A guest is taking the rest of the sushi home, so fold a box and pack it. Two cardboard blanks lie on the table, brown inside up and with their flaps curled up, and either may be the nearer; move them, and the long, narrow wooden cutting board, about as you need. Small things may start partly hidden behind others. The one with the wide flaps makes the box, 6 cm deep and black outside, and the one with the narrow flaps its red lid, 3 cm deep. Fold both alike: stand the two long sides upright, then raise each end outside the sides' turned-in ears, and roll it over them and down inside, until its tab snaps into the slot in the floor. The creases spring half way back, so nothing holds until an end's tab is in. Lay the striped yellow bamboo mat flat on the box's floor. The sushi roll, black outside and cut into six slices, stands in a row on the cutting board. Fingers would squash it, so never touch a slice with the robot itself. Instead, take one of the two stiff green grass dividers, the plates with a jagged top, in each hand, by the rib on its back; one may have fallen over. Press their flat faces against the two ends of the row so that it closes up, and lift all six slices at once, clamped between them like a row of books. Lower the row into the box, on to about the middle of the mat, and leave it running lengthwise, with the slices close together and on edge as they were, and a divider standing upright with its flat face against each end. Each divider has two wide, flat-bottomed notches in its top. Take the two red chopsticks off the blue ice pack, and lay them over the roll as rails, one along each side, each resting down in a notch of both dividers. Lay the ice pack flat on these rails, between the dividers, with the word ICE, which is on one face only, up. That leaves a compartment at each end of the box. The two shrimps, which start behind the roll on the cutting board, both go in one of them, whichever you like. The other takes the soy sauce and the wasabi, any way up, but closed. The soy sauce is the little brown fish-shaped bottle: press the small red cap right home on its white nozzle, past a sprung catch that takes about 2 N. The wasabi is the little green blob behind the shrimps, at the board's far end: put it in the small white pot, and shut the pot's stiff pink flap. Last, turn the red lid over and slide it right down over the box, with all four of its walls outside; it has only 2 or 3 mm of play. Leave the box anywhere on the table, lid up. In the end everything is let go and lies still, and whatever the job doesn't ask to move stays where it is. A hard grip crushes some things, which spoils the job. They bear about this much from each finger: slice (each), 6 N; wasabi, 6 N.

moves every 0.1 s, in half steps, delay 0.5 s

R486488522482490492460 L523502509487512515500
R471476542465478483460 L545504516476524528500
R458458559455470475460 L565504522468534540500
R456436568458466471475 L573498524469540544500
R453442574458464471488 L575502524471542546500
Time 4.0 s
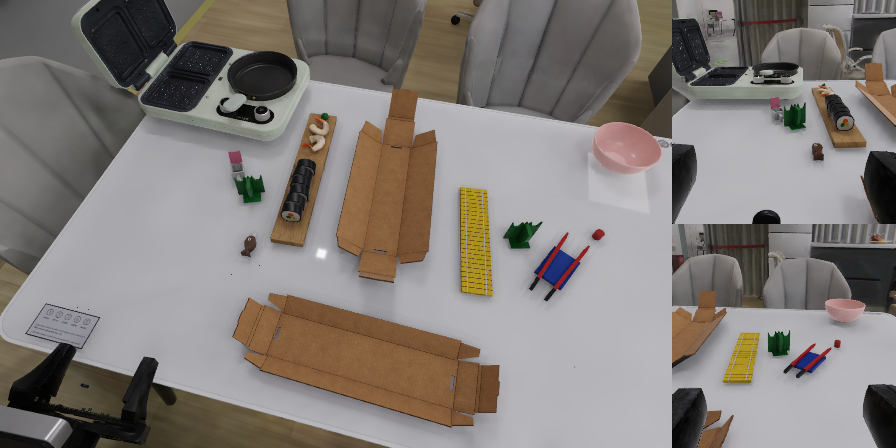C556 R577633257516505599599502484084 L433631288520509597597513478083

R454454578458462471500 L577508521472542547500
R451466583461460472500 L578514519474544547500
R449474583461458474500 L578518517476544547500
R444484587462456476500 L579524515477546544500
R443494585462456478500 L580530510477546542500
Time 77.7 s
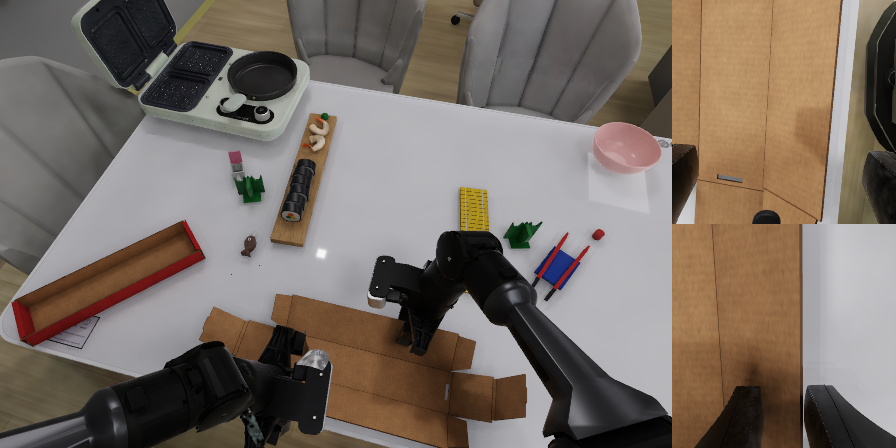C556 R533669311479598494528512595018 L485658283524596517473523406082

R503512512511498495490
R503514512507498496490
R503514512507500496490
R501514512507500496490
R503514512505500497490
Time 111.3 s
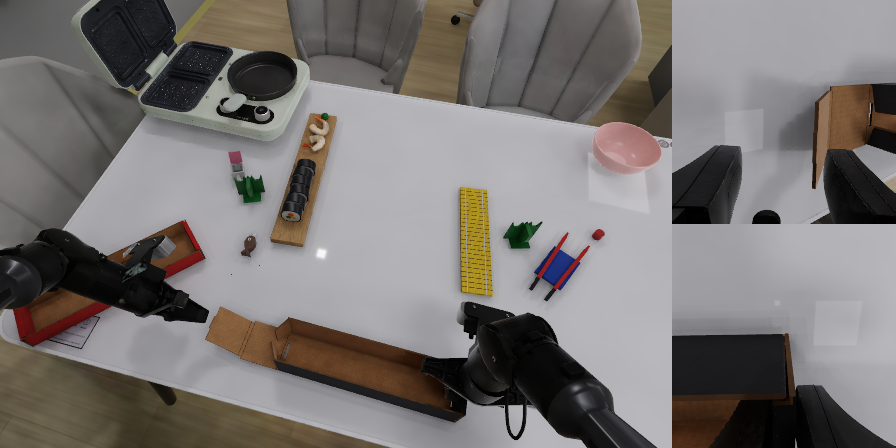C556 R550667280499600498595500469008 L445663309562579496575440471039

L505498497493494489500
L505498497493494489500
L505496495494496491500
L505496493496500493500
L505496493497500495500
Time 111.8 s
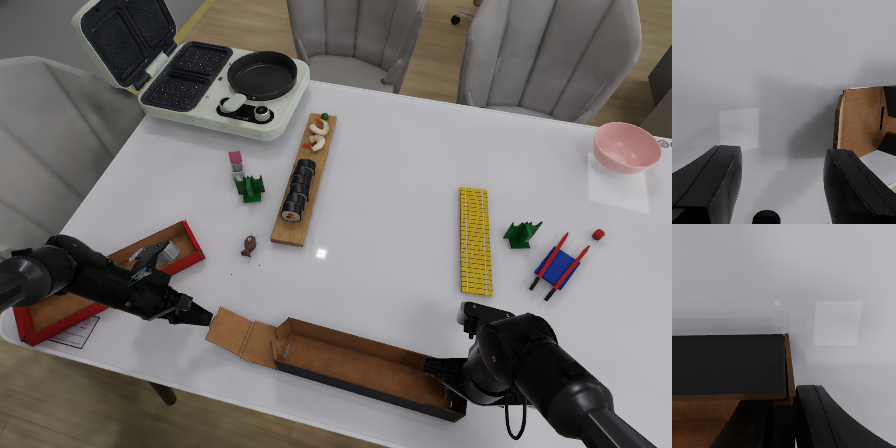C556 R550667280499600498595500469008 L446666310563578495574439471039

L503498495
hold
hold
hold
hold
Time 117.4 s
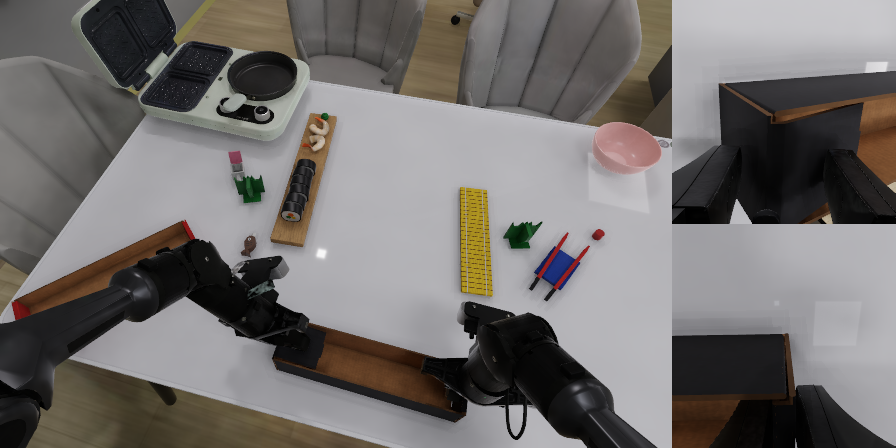C556 R551667280499600498595500469008 L485662298550585485581447473039

L501516506512498534500
L499520506510500526500
L500524508509500521500
L500526508506500519500
L498526509508500519500
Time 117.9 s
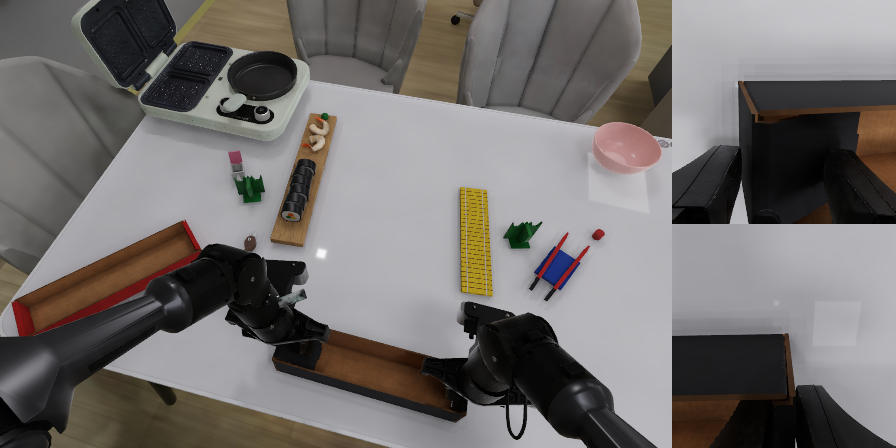C556 R551667280499600498595500470008 L485663298524597492592475470039

L498520509507502513500
L500512508506502509500
L500508508505502505500
L500506508
L500506508
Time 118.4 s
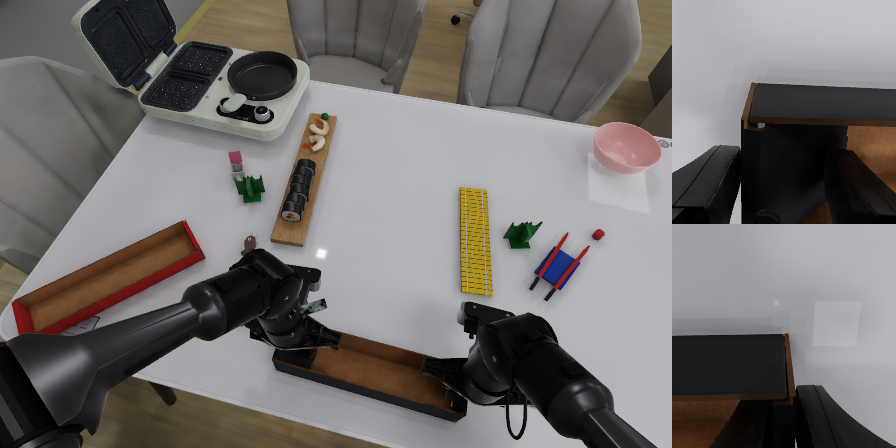C556 R551667280499600498595500470008 L485666298507600496595492470039

L500506508
L500504508
L499502506
L499500506
L499500504
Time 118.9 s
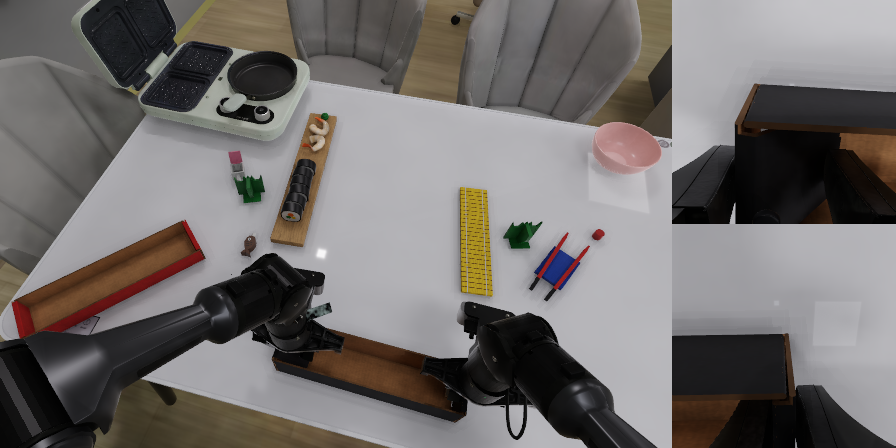C556 R551667280499600498595500470008 L484668298503600497595496470039

hold
L495500503500500500495
L489500505500500500495
L485500506500500500493
L481500504500500500493
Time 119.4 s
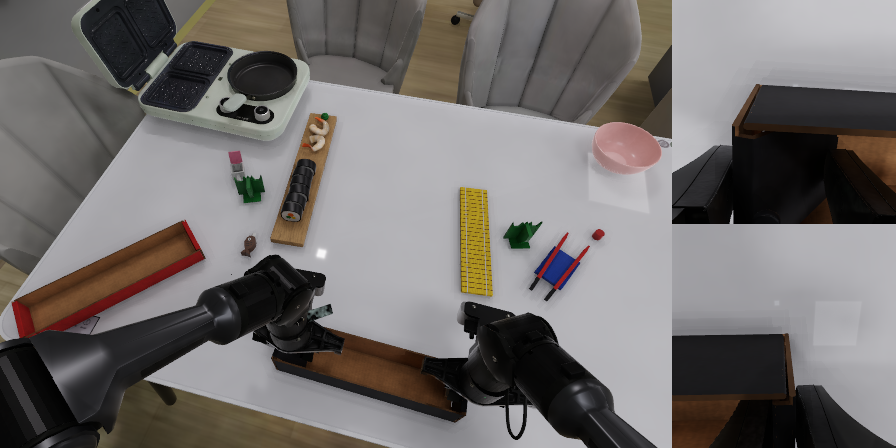C556 R551667280499600498595500469008 L484668298502600498595498470039

L479500505500500500493
L478500503500500498493
L482498502500500498493
L486496501500500498493
L488494501500500500493
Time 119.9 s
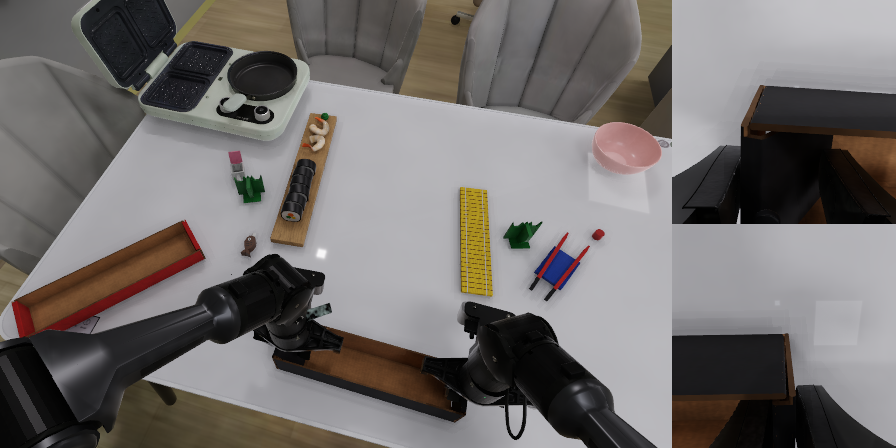C556 R550667280499600498595500469008 L484668299501600498595498469032

L488494501500500500493
L489494498500500500493
L491494498500500500493
L494494499500500500494
L496496499500500500495
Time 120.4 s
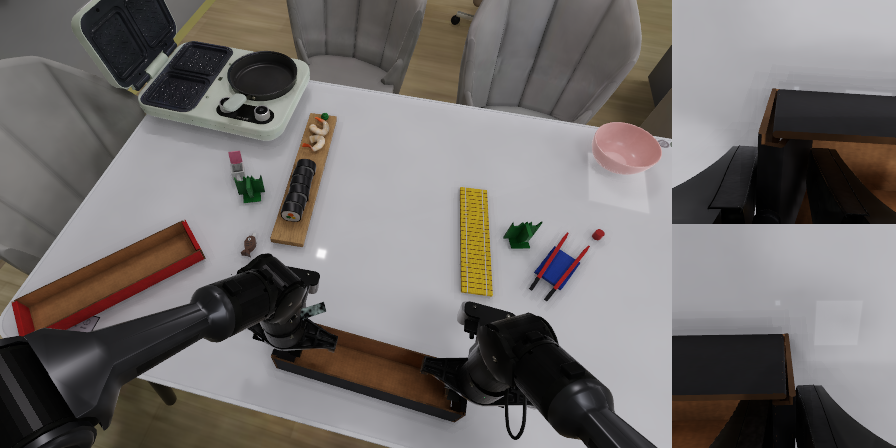C556 R550667280499600498595500469008 L482669300502600498595498469020

L498498498500500500495
L500500500500500500495
L500500500500500500495
L500500500500500500495
R493498487 L493498485500500500506
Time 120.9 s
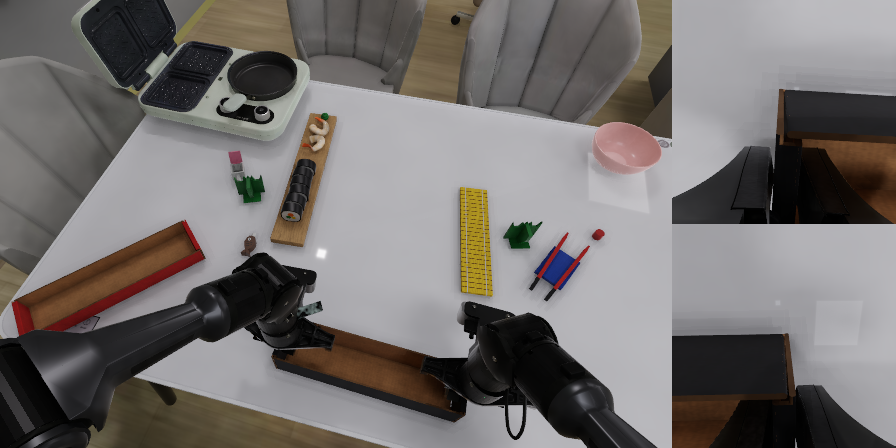C556 R550667280499600498595500469008 L481669300502600499595498469009

R488496476 L487494472
R485494471 L484494467
R493494477 L491496477
R496498481500500498492 L496500481
R496500482 L496504481
R496502482500498498492 L495506479
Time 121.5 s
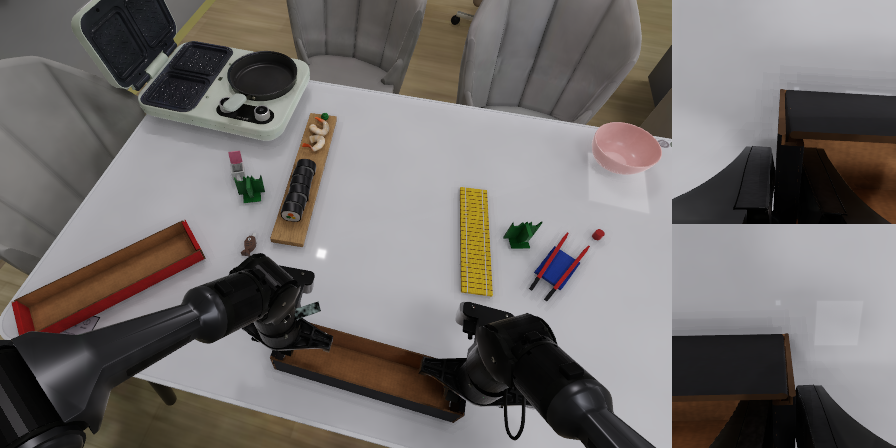C556 R549667279499600498595501470008 L480668299502600499595498470009

R498504482 L496506481500500500500
R498504482 L498506482
R498504484 L498506482500500500500
R501502485 L499506486
R504502489 L502506489
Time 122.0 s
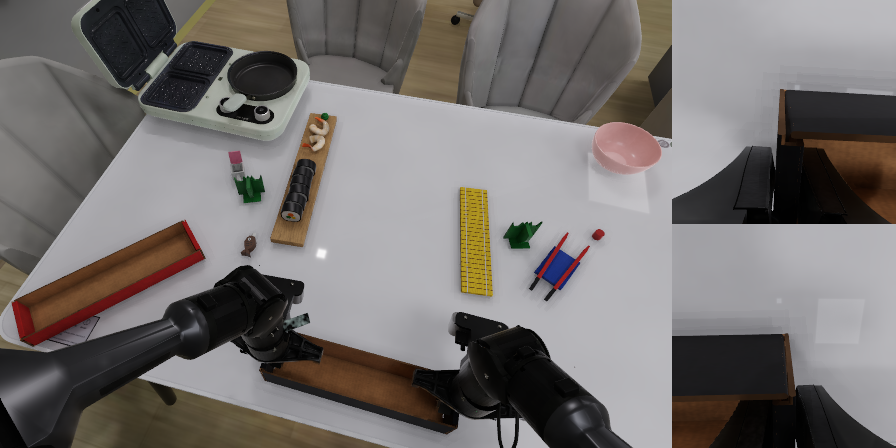C556 R546667276498600497596501471008 L477667294502600498596498471009

R505502493 L505506495
R505502495 L505504495
R505502495 L505504497
R505502495 L505504497
R505502497 L503504497
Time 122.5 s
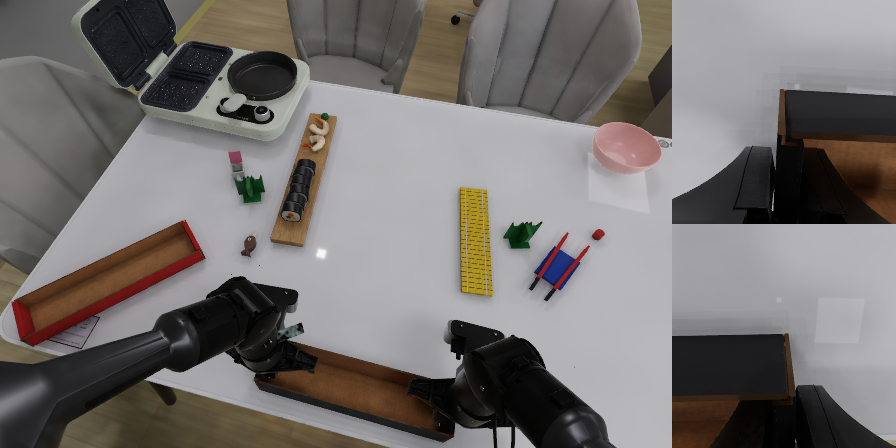C556 R545667273498600497596501471008 L475668291502600498596498472009

L502504498
hold
hold
hold
R500500500500498500523 L500502500498500500522
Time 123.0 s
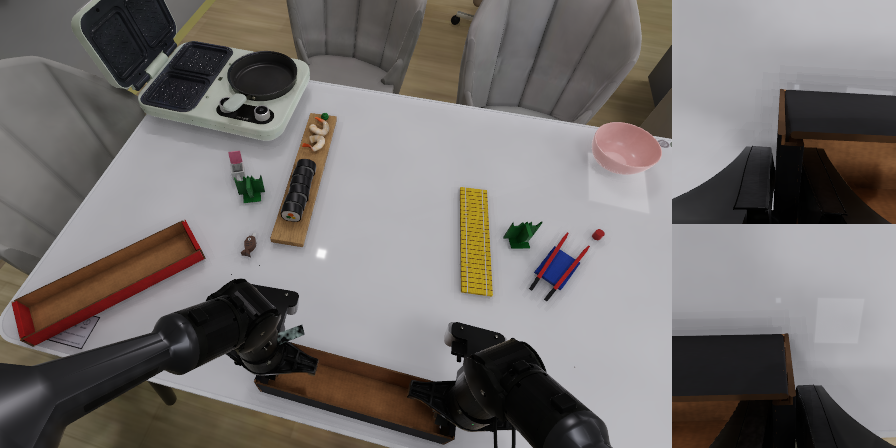C556 R545667272499600498596501471008 L475668291502600499596498471009

R500500500500498500523 L500502500498500500522
R500500500500498500516 L500502500498500500513
R497498503
R497498503
R497498503
R497498503
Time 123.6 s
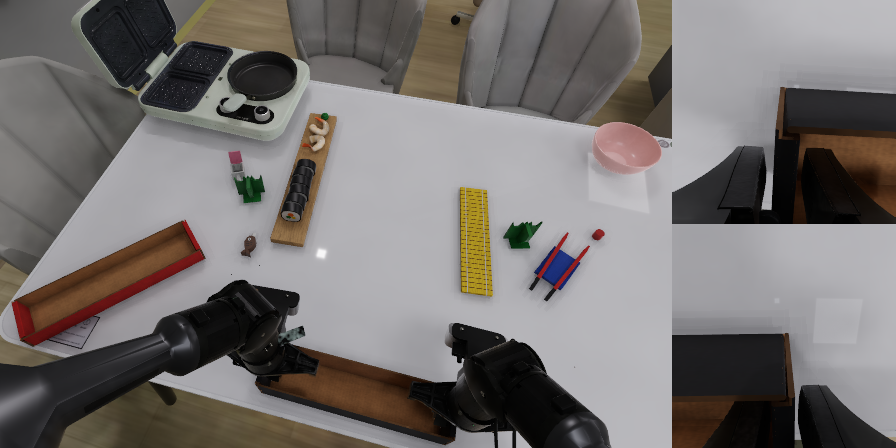C556 R546668272499600497596500471021 L476668290502600499596498471022

R498454502514500499500 L500452502513498495500
R498408502525500494500 L498406502527498492500
R510400535531496493500 L499398539535500490500
R521414567529492493500 L495416577536504494500
R532450604525484494500 L497454613530508495500
R537472625521480495500 L496476636528510496500
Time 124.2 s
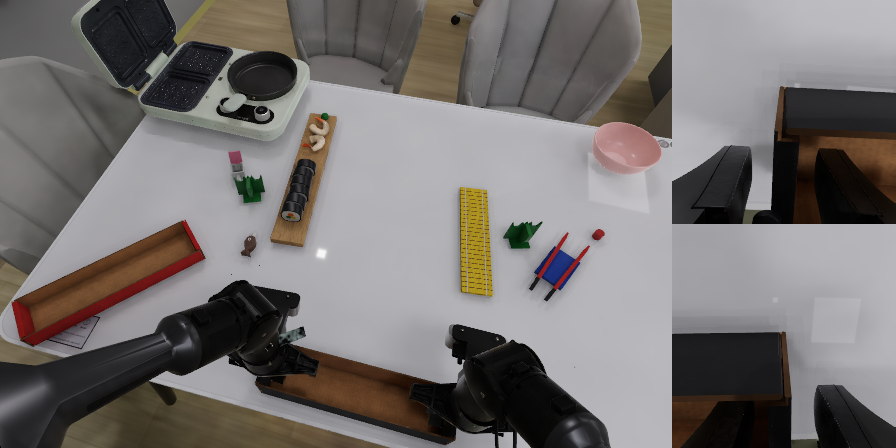C556 R546667272500600498596500472030 L476668290502600499596498471029

R541490636518478496500 L503498647526506496500
R540496641520478497500 L508508652526502496500
R543510636522488499500 L510514652525494494500
R544522629522498499500 L508518650527490494500
R545530615523504501500 L503516639527488494500
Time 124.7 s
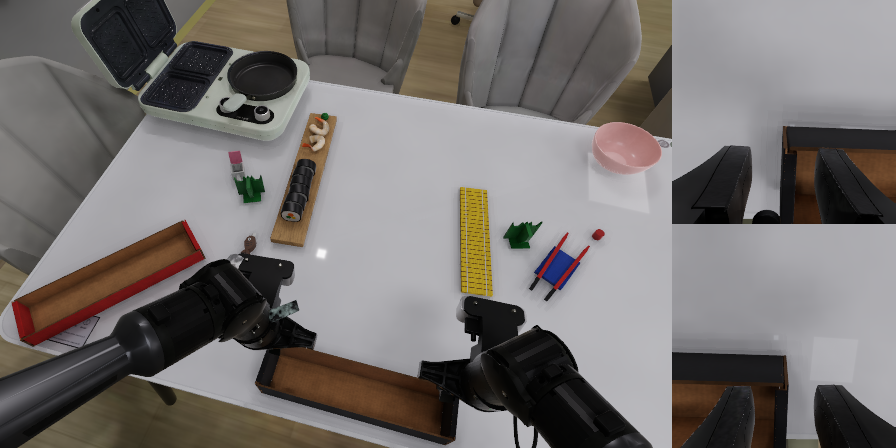C556 R549654282502599514597501477030 L476654302508598516595497469029

R546528604523508501500 L498512628527488494500
R542516587523506501500 L496504608525490492500
R538506575522506499500 L497496593523490493500
R526492560520504499500 L498486572521494493500
R519482549520502499500 L500476555519496494500
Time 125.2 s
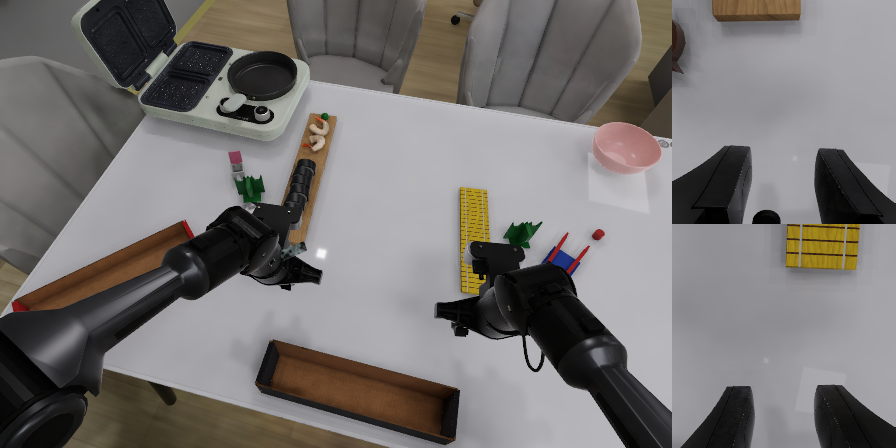C556 R558660306503598521599500486030 L478661329509596527596500471029

R513472538518502500500 L501468541517498494500
R508466533516502500500 L503462530515498494500
R507464529516500500500 L504460526515500494500
R506464525515500501500 L503460524515500494500
R505466523515500501500 L501462522515500494500
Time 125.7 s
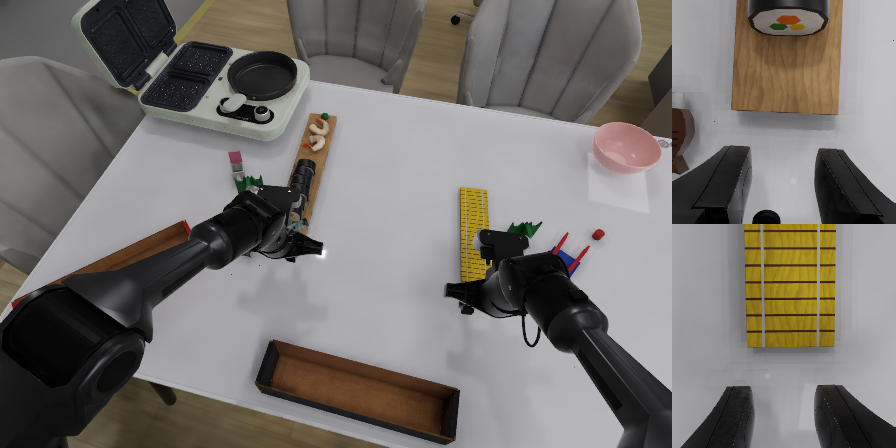C556 R565669318505597526598500482030 L477669345507594533597501477029

R503466524515500501500 L501462522515500494500
R503468522515500501500 L503464520513500495500
R502474516510500500500 L503470514509500496500
R502482510506500501500 L502480508505500497500
R501490504 L501490504
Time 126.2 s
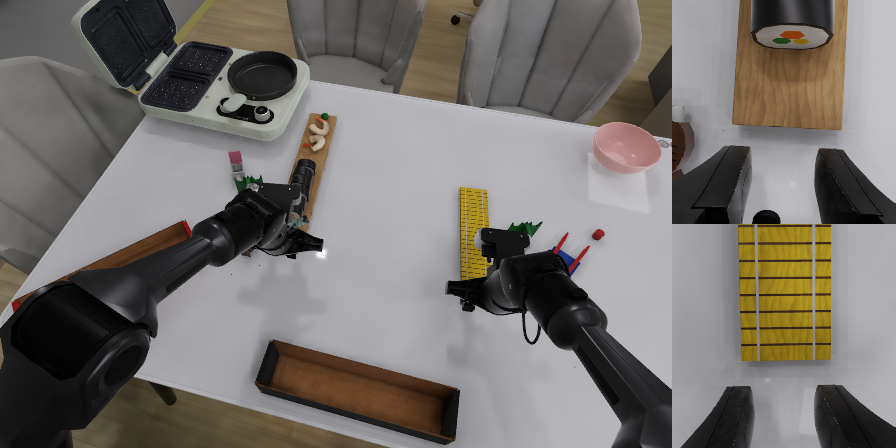C556 R566670319505596527598500482030 L477670347507594534598501478029

hold
hold
hold
hold
R503518520492500502540 L502500500500500500540
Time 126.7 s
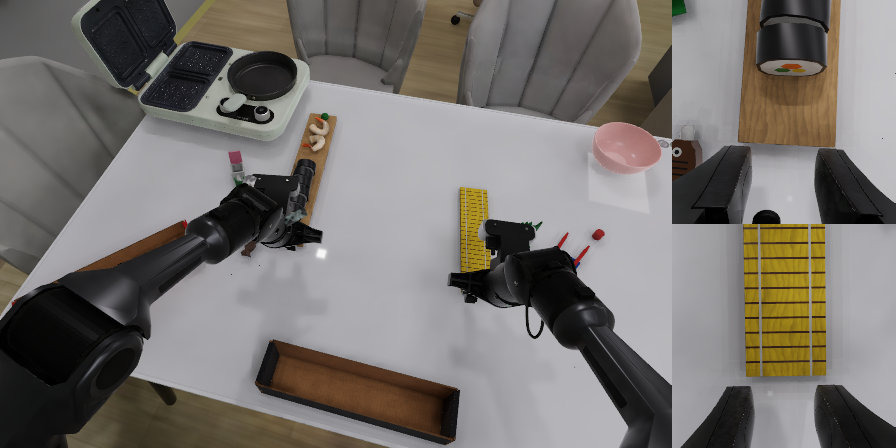C556 R566667322505594532598501482030 L477665349509592539598500478029

R505534542484500502540 L502500500500500500540
R506544536482502502531 L502500500500500500540
R503550512482502502511 L502500500500500500521
R499544496486502501500 L502500500500500500508
R499538496488500503500
R499526496490500502500 L506516525494500501500
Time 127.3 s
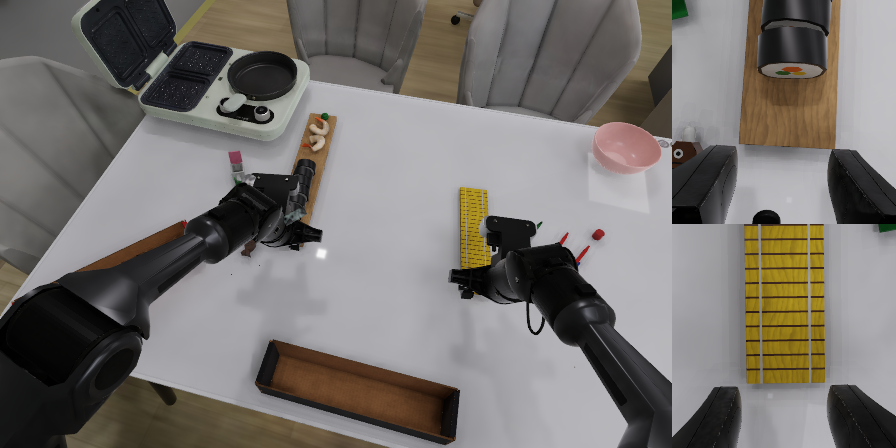C556 R566666325504594533598502482053 L477665349509592539598500478053

R499516494492500502500 L511528549488500503500
R498510490 L511538555482500504500
R498506490 L501538533481500504500
R498506490 L498534525484502504500
R498506490 L499526523488502503500
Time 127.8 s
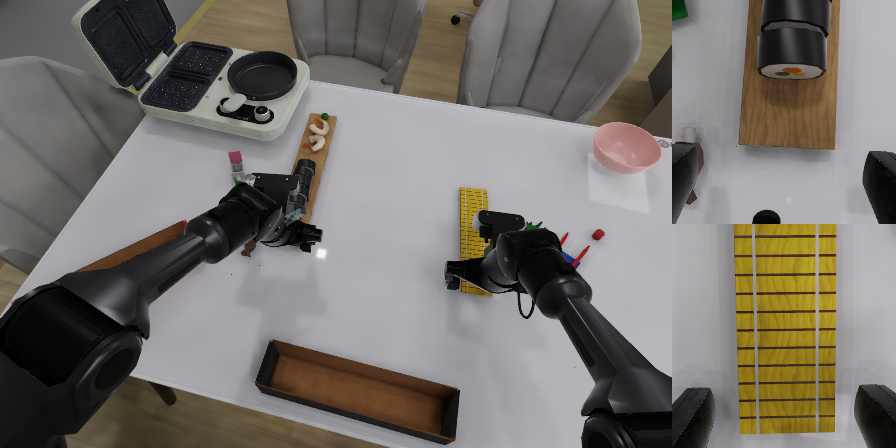C556 R567673329504597526598501482074 L477665350509591540598499478082

R498506492 L499522525490500502500
R499506494 L498518517491500504500
R499504496 L497514513493500504500
R499504496 L498510509494500501500
R499504496 L498510509
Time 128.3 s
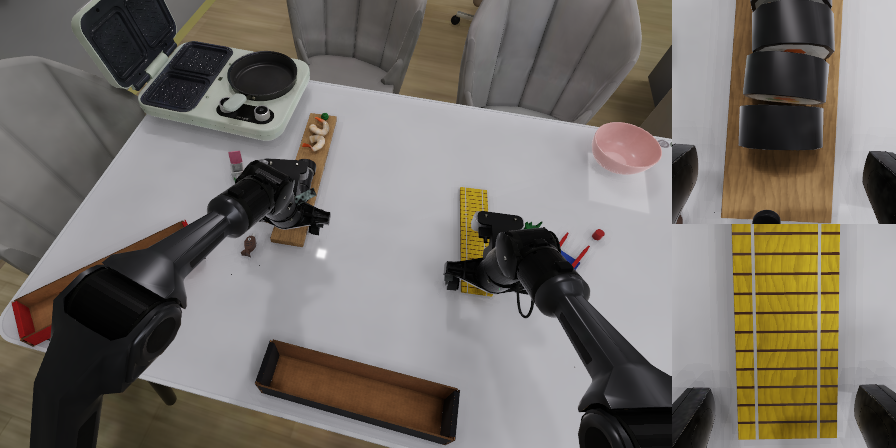C556 R567674329504597525598501482074 L480670360509594534598499478082

R502504498 L496508509
R500504498 L496508509
R500504498 L495506507
R500504498 L496504501
L495502495
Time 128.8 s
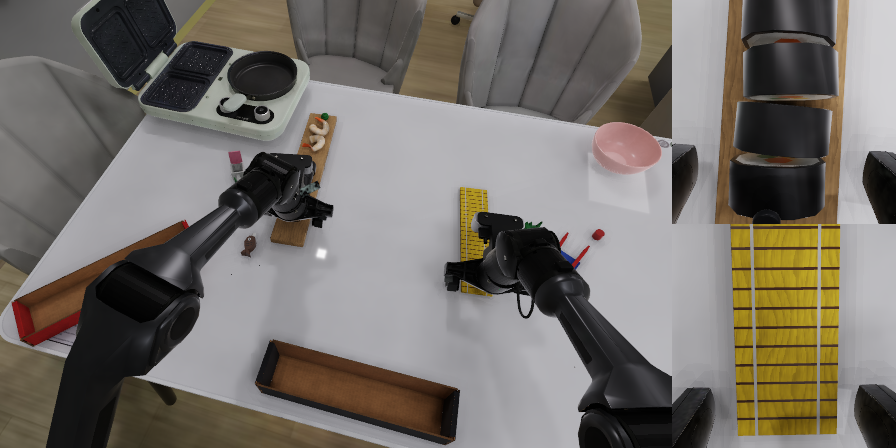C556 R567674328504597524598501482074 L481673366508594532598499478082

L496500493
L496498493
L496498493
L496498493
L497498495
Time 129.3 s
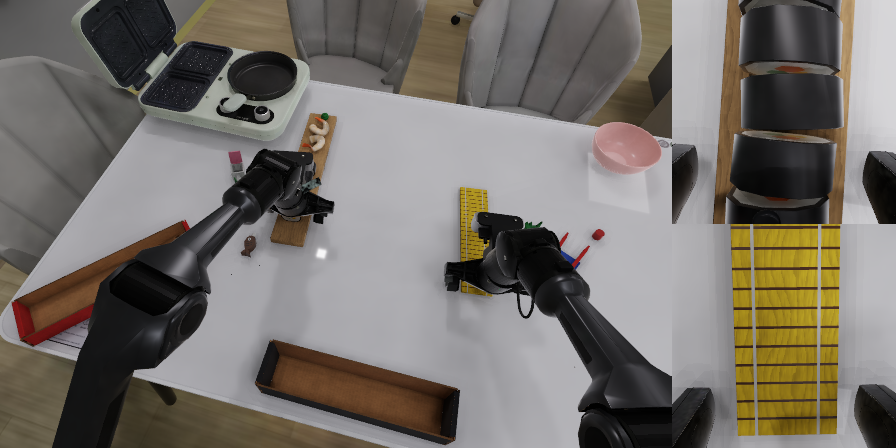C556 R567674328504597524598501482074 L481674368508594532598499479082

L497498497
hold
hold
R500502498500500500460 L500498500500500500460
R500502498500500500460 L500498500500500500460
R498502498500500500460 L500498500500500500460
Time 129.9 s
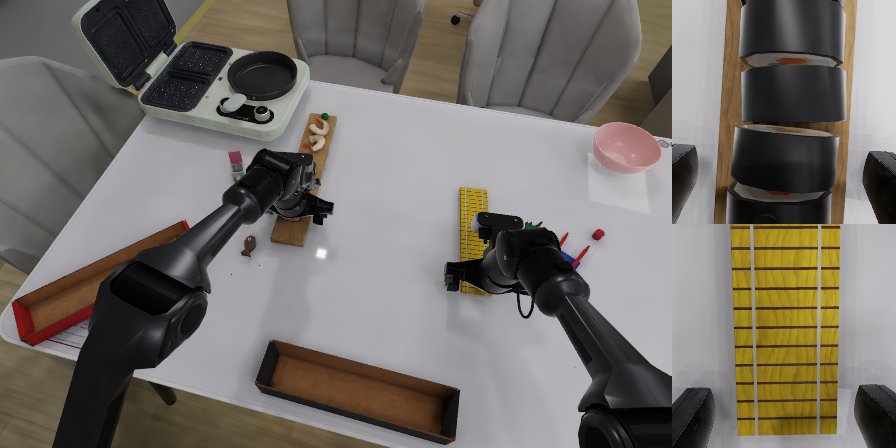C556 R567674328504597524598501482074 L481675367508595530598499478082

R498500498500500500460 L500498500500500500460
R498500498500500500460 L500498500500500500460
R500500500500500500460 L500498500500500500460
hold
hold
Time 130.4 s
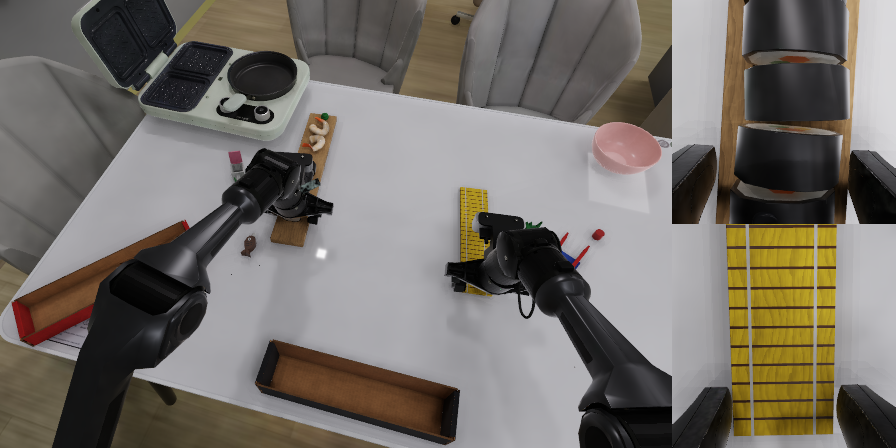C556 R568674328504597523598501482054 L481675367508595530598499478064

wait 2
R496464474512498499490
R491428451522494497490
R482412430524474499490
R477400435529456500490
R474410442524440499490
R471428443518436500490
R473442445515434501490
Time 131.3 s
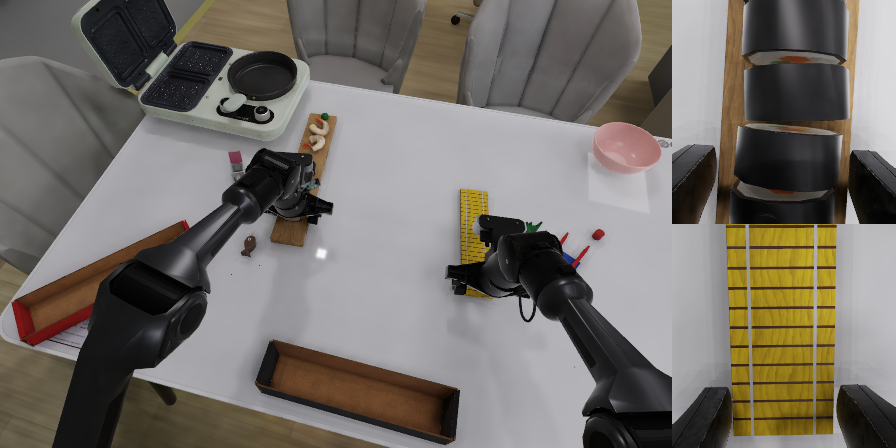C556 R567674325504597524598501482054 L481675367508595530598499478064

R474448442512434499490
R470456439510434500490
R467462436506434499490
R463472435504436499490
R458480434502436498490
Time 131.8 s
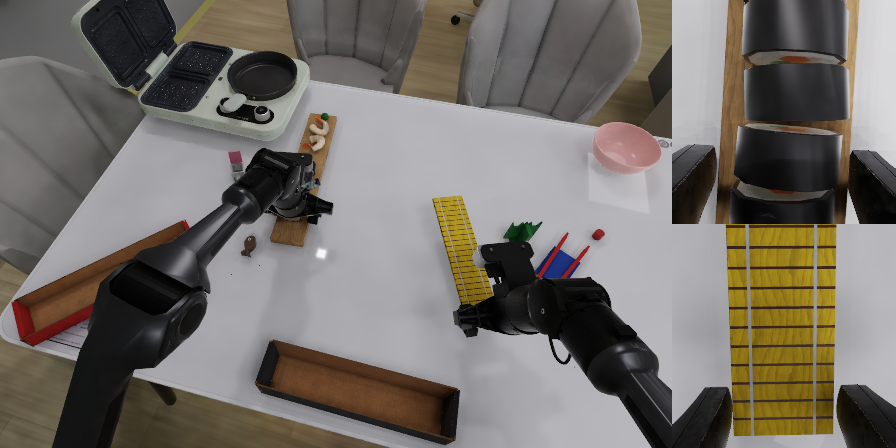C556 R563660309493595532599502514054 L481675367508595530598499478064

R454490433499436496490
R449496432497436497490
R444500435495438495490
R441504440493442495490
R439508450493450495490
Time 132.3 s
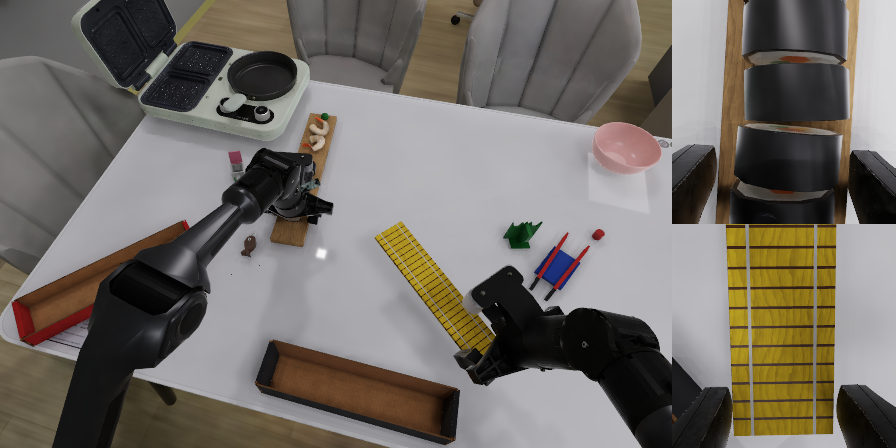C556 R558653296480594528582501557054 L481675367508595530598499478064

R439512458492456494490
R444514472492466492490
R448514479492472492490
R460514489492482494490
R469510497493488495490
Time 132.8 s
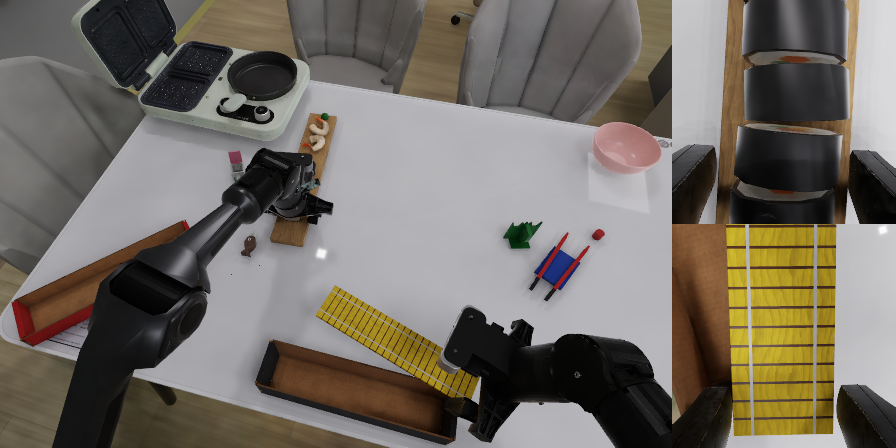C556 R548652285474595516551499586054 L481675367508595530598499478064

R482506502496494499490
R488504503
R491502504
R493502504
R493502504
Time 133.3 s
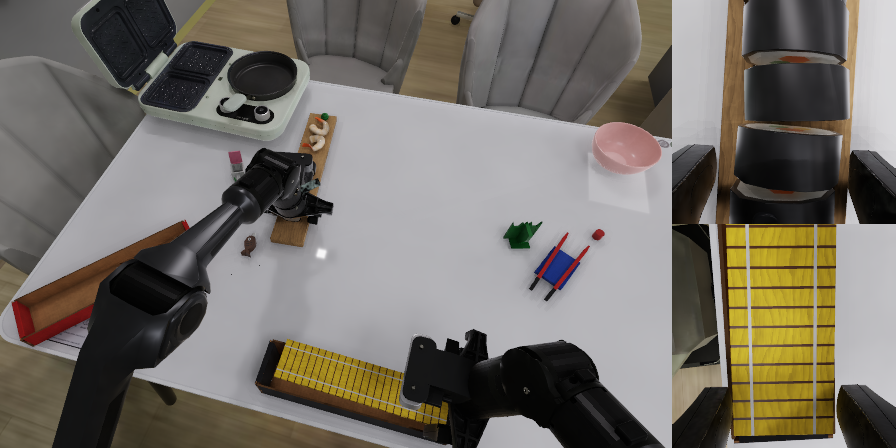C556 R538654280478597508530499595054 L481675367508595530598499478064

R493502504
R493502504
R494502501
R496500499
hold
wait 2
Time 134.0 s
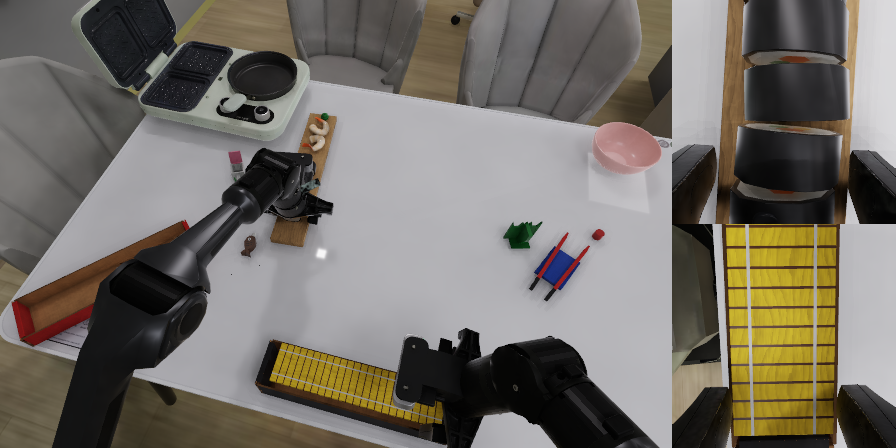C556 R537654281478597507529500596054 L481675367508595530598499478064

hold
hold
R498506500497500488490
R496512501495500477490
R498516502492502467490
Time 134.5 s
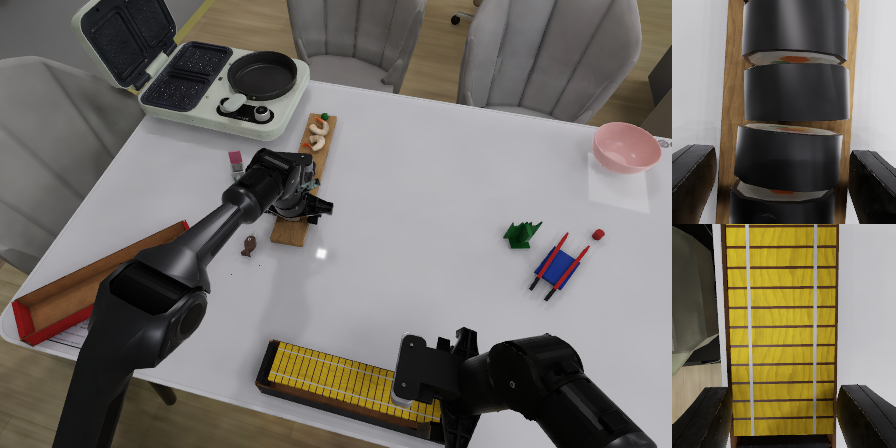C556 R537654281478597506529500596054 L481675367508595530598499478064

R505518503492502463490
R507516503492502463490
R509516502493500461490
R511510502496500472490
R515504501498500482490
R517498502502498489490
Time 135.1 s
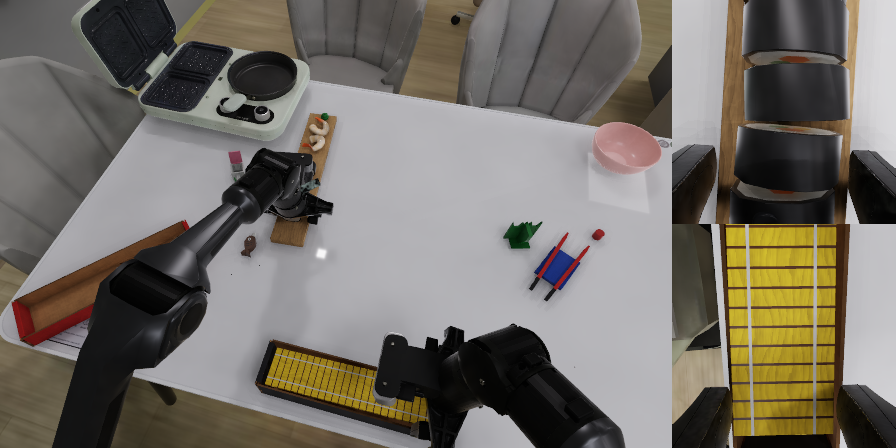C556 R535656281488599503529501596054 L481675367508595530598499478064

R517498502503498493490
R519498502501498494490
R517498502501498494490
R515498501501498494490
R514500499
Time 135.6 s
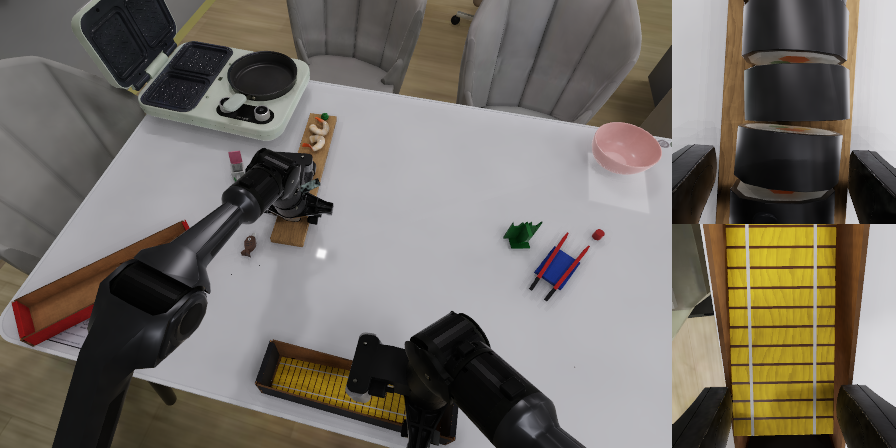C556 R533658281504600498530501595054 L481675367508595530598499478064

R511500495
R509502496
R507502494
R505502495
R505504495
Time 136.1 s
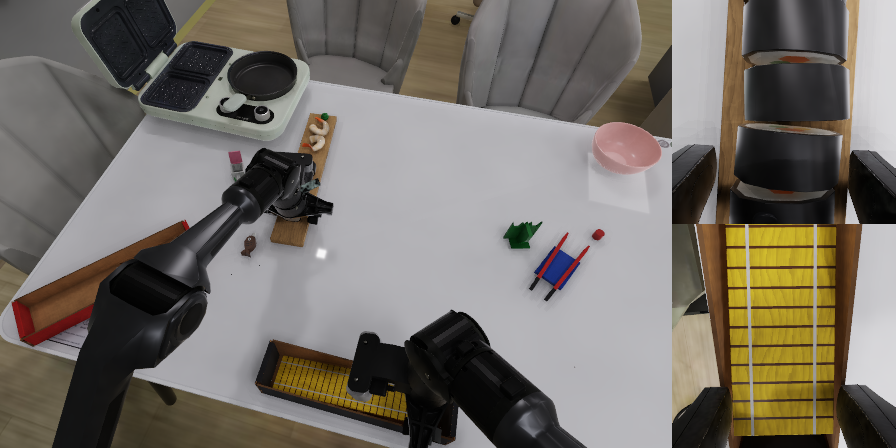C556 R534657282505600499529499596054 L481675367508595530598499478064

R503504497
R503504497
R503504497
R503502497
R502502498
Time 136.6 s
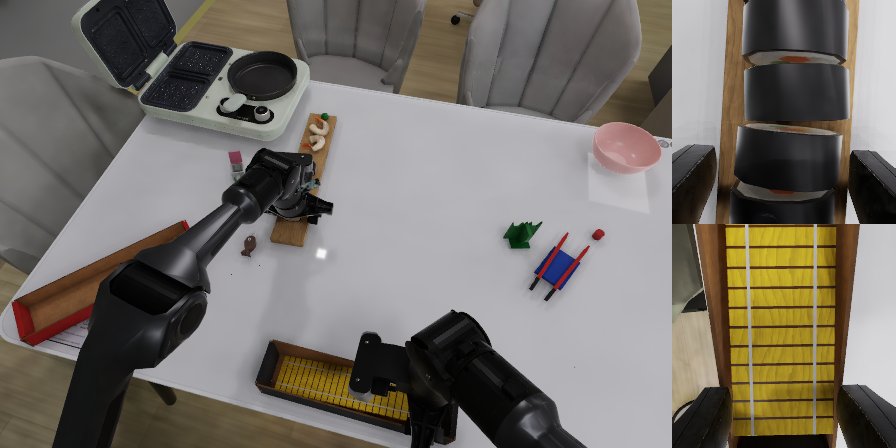C556 R534657281506600499529499596054 L481675367508595530598499478064

R502502498
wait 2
R502502498500500500514
R502502498500500500514
R500500500500498500512
R492496508
R489496507
R489496507
R491496506
R491496506
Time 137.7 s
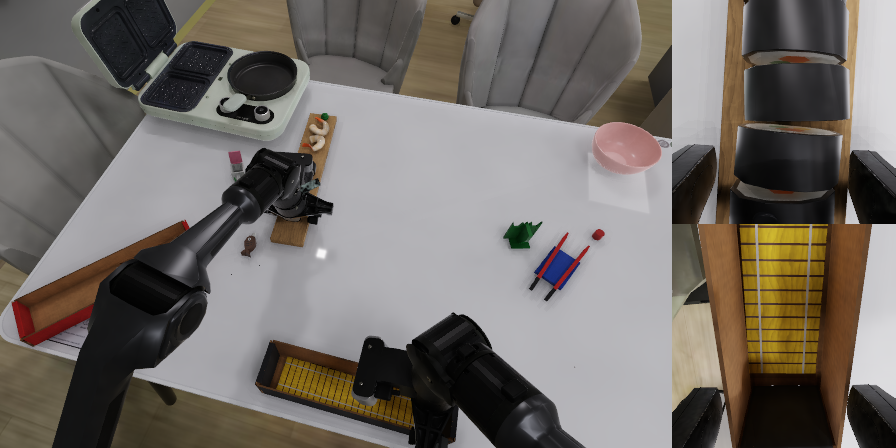C556 R536658280509600498529500596066 L481675367508595530598499478064

R492496508
R493496506
R493498506
R497500503
hold
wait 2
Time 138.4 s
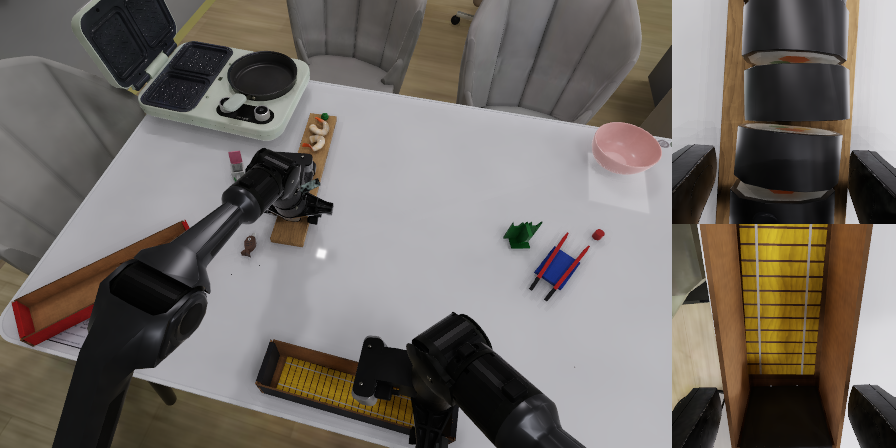C556 R536658281508600498528500596067 L481675367508595530598499478064

hold
R503484524504502516460 L500494500502500500490
R509468547509502531460 L500488500504500499490
R518466572513512532471 L500486500506502499490
R521470583517522529490 L502482498508502498490
R515478566513520520500 L502482502508502498490
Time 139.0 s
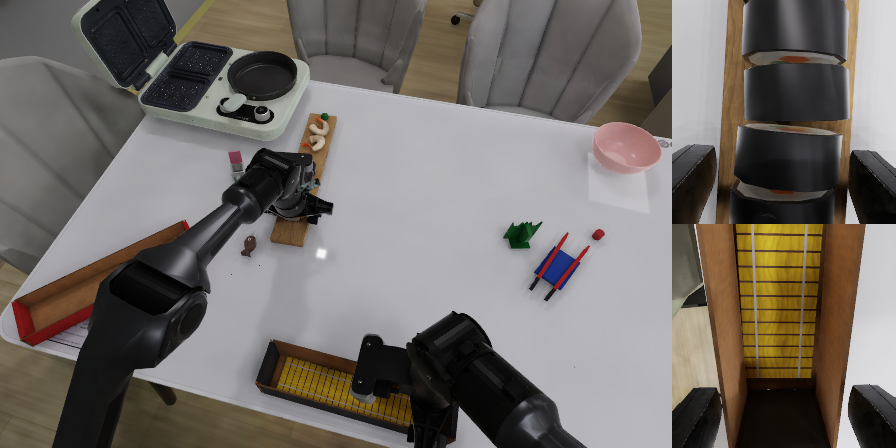C556 R535657281507600499529499596067 L481675367508595530598499478064

R517490566511526514500 L504482501508504498490
R520496571511532512500 L506482499508508498490
R518496560510530510500 L508482500510508498490
R523496565510534510500 L509482496510512498490
R527494572511536512500 L513484493510516498490
